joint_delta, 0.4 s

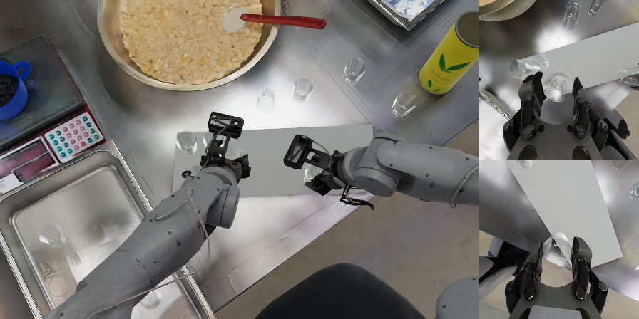R joints -28 -11 21 -124 -13 13 56, 378 -255 106, 36 24 -90, 54 -84 -1, 54. L joints 159 85 -148 -83 -30 22 -19, 503 -108 147, 46 -44 -77, -70 -72 -1, 53. Camera 194 53 1194, 27 -16 -95, -51 -86 0

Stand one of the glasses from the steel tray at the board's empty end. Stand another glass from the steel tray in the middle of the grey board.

R485557495509511461462459 L555624492669484495478459
